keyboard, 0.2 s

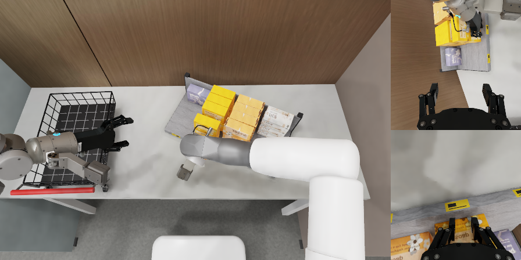R 3 835 378, 4 87 48, -88 -20 43, 26. L -209 587 294, 68 56 47, -32 81 -49, 71. Camera 879, -3 89 45, 100 3 0

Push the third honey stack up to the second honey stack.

R> d3 w6
